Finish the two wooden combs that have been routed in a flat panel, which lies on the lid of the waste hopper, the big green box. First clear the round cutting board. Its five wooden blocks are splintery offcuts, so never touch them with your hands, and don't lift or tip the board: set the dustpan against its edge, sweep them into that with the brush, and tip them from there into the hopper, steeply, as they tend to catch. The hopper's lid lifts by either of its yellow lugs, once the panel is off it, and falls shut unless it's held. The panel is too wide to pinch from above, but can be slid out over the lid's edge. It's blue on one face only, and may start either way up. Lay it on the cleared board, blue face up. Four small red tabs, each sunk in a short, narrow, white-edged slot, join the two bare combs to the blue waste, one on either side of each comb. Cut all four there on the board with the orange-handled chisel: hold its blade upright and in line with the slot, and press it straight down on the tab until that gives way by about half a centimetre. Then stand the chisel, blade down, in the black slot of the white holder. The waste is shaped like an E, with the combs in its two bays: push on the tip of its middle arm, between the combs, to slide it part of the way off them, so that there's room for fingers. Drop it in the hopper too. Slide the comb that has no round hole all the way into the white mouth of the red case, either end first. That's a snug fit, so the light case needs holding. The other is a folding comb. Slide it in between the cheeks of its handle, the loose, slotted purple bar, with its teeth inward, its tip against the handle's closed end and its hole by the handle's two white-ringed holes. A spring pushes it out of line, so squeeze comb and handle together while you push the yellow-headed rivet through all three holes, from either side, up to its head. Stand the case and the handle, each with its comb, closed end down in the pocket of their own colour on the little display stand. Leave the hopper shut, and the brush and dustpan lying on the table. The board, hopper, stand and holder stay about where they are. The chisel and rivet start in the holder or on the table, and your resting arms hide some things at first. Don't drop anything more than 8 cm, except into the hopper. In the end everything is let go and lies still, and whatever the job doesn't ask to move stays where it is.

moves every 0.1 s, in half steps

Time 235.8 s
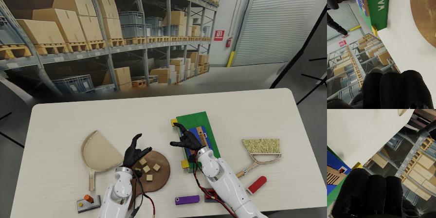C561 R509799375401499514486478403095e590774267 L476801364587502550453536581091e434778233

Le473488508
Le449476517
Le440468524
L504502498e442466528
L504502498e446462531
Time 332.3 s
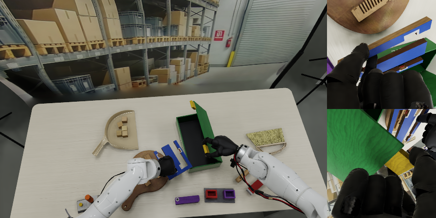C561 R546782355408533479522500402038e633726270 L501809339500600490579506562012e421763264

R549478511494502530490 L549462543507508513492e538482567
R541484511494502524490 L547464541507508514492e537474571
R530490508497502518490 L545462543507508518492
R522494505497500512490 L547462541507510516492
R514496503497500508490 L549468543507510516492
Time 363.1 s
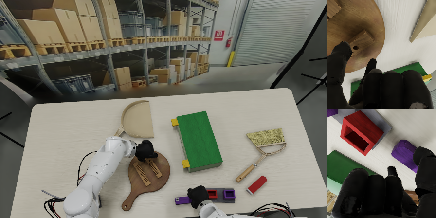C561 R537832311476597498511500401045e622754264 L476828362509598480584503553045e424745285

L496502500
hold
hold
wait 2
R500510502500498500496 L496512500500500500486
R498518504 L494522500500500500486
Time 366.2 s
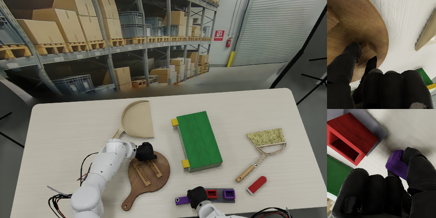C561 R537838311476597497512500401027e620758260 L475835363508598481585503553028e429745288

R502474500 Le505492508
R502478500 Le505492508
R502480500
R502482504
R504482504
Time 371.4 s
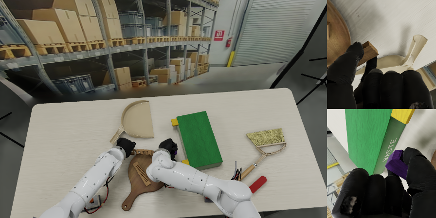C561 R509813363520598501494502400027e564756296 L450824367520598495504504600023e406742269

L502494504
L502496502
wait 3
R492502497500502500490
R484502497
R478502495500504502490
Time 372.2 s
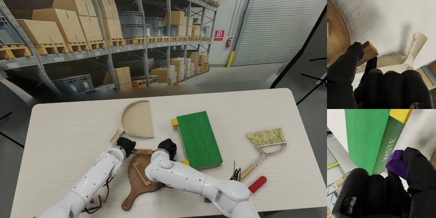C561 R508813363521598501493502400027e563756296 L451824368521598495504504600023e406742270

R478502495
R480502495
R482500497
R490508499500502504490
R496516500499502508490
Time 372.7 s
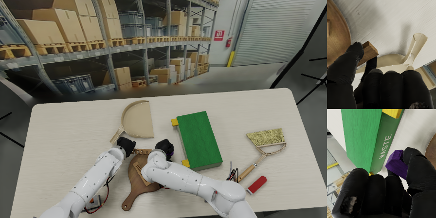C561 R504813362520598501491503400027e559756295 L451824368521598495504504600023e406742270

R504528498501500522490
R508536497500500534490
R510542497499502538490
R504540496499502538490
R496538494500502536490
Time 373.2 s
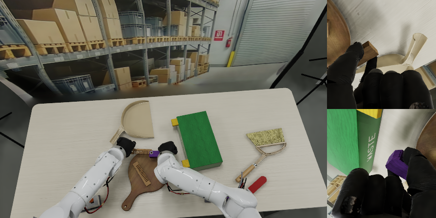C561 R504822363489599502492501400027e570763289 L450824368521598496504504600023e406742270

R490536495500502534490
R478524497499502522490
R474512496499502510490
R468512500 L506510500
R470520502500498502490 L510520499
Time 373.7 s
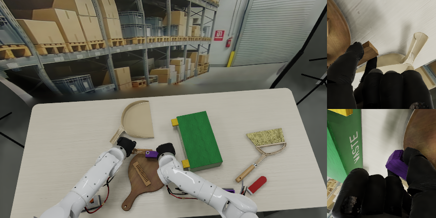C561 R499827363476597503491501400027e570767285 L451824368521598496504503600023e407743270

R476528502 L514530497500498502490
R476528502498498502490 L516532495
R478516499 L520522493498500500490
R484512499 L508520495
R488514501500498502490 L502520496
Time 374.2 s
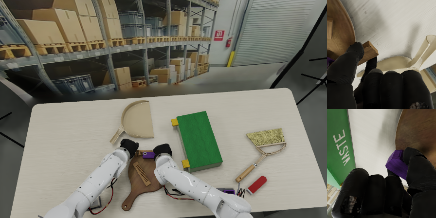C561 R495832364476597502493500400027e565767285 L454829368520598496502503600023e410745271

R486514501 L506520496
R490512499 L504516496498498502490
R486510499 L504514496
R486510499 L502514496
R484510499 L500514496
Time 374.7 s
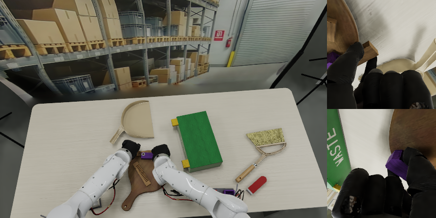C561 R492835364475597502493500400027e561767285 L456832368520598496501504600023e411747272

R490504499 L500510498
R494500500 L500506498
L500504498
L498506498
L498506498
L498504498
L498504498
L498504498
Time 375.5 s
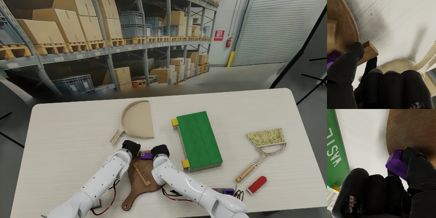C561 R492835364475597502493500400027e560767284 L456833368520598496501504600023e412747272

hold
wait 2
R504500502500498502530
R510498503500498502530 L500502498
R516500503500500504522 L502502500
R518506499500502506500 L502500502
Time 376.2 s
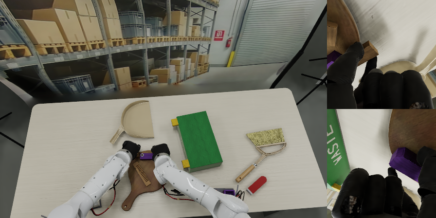C561 R492834365472596502494501400051e563767284 L456834367520598495501505600023e412747272

R510508499501502516500
R500508498500502528500
R496508498500502532500
R494510498500502532500
R490510495500502534500
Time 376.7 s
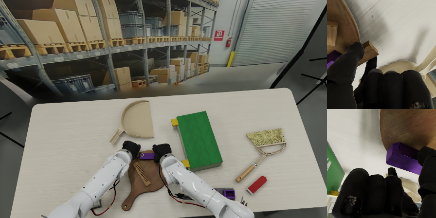C561 R489834366447585504493501400052e568771279 L456834367520598495501505600023e412747272

R490510495500502532500
R498512496499502518500
R498512496499502514500
R492508497501500518500
R490512495499500520500
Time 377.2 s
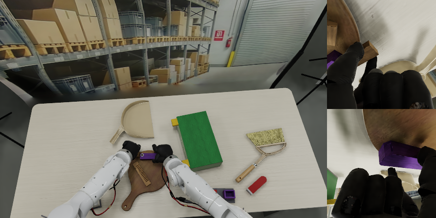C561 R486834366431572506493501400052e568774275 L456834367520598495501505600023e412747272

R496512494497502512500
R494510496499502514500
R488506497501500522500
R496512496499500516500
R502512494
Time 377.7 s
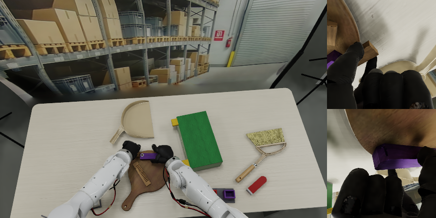C561 R484835366421561507492501400052e567775273 L456834367520598495501505600023e412747272

R502508494
R500506496
R500504496
R500504496
R502504496
R502504498
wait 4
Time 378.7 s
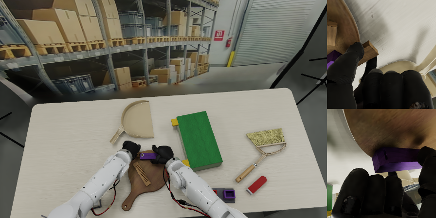C561 R484835366421561506492500400052e567775272 L456834367520598495501505600023e412747272

R500500498500500500485 L500500500500498500514
R500500498500500500485 L500500500500498500512
R500500498500500500495 L502500500500500500508
R500500498
L480502499502502498500
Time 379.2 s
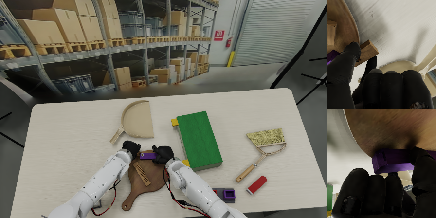C561 R485835365421561506492500400038e567775272 L456834367520598496502504600028e412747272

L460502499504502498500
L442504500506500500500
L446502500506502500500
L468502522
L489502543
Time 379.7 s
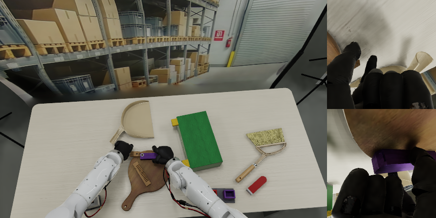C561 R485835365421561506492500400038e568775272 L446835370520598498503501600028e410747270

L516496537
L521496515
L526498502
L532498500
L522498501
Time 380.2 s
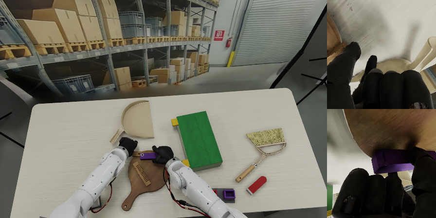C561 R485835365421561506492500400038e568775272 L452834373521598499503500600028e413748274

L520500499
L518500499
L524500500
L514500499
L512500499
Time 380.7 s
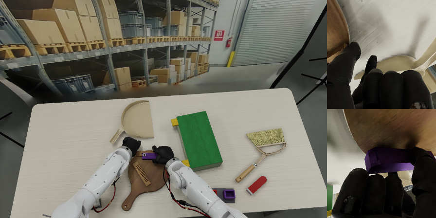C561 R485835365421561506492500400038e568775272 L456834373521598499503500600028e415749274

L512500499
L516500499
L516502499
L512502501
L506500498
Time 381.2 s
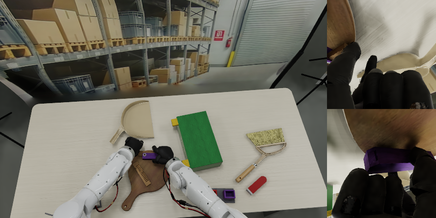C561 R485835365421561506492500400038e568775272 L459834373521598499503500600028e416749275

L500500498
hold
hold
hold
R500500498500500500462
R500500498500500500462
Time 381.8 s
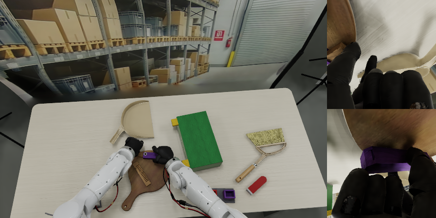C561 R484835365421561506492500400032e568775272 L459834373521598499503500600028e416749275

R500502500500500500472
R500502500500500500472
R500502500500500500472
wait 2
L496500502
L490500501
L482472499
L476444498
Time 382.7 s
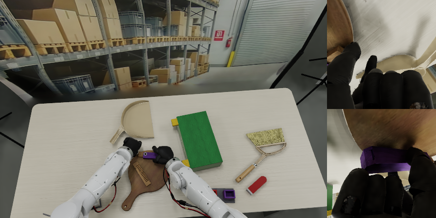C561 R484835365421561506492500400032e568775272 L456831372520598499503501600028e413747274

L482434503
L475450490500494498500
L460464473498488498500
L450478465496484498500
L450486461496484498500
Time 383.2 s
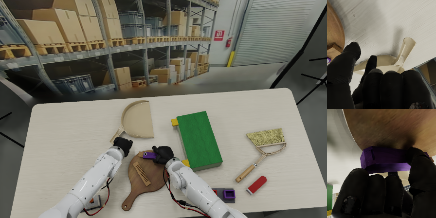C561 R484835365421561506492500400032e568775272 L446821367521598499493502600028e404741267

L451490459496484498500
L449490459496484498500
L450488461496484500500
L448488461496484500500
L450488461496484498500
